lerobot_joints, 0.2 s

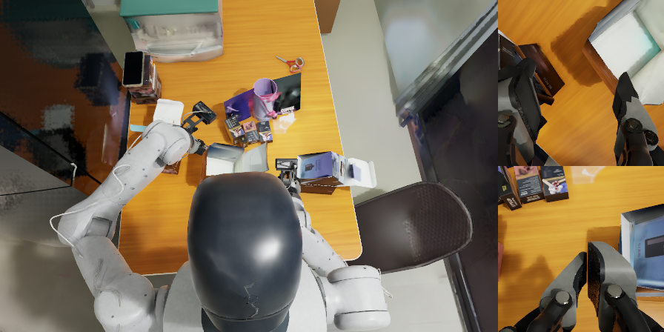R joints -88 -67 58 -130 -96 42 57, 420 -160 190, 88 -7 -47, -7 -100 1, 0. L joints 22 -52 -41 -105 32 5 -88, 496 132 295, 44 -21 -87, -67 -72 -17, 57. Camera 11 -15 1242, 38 -1 -93, -5 -100 -1
{"right_j1.pos": -88.3, "right_j2.pos": -67.3, "right_j3.pos": 57.7, "right_j4.pos": -129.9, "right_j5.pos": -95.7, "right_j6.pos": 42.3, "right_j7.pos": 56.9, "right_grip.pos": 0, "left_j1.pos": 21.6, "left_j2.pos": -52.4, "left_j3.pos": -41.2, "left_j4.pos": -105.0, "left_j5.pos": 32.3, "left_j6.pos": 5.5, "left_j7.pos": -87.5, "left_grip.pos": 48}

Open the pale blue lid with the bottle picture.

{"right_j1.pos": -90.9, "right_j2.pos": -71.0, "right_j3.pos": 55.4, "right_j4.pos": -124.4, "right_j5.pos": -97.1, "right_j6.pos": 45.9, "right_j7.pos": 48.9, "right_grip.pos": 0, "left_j1.pos": 13.6, "left_j2.pos": -55.9, "left_j3.pos": -33.0, "left_j4.pos": -96.9, "left_j5.pos": 27.2, "left_j6.pos": 0.1, "left_j7.pos": -87.5, "left_grip.pos": 46}
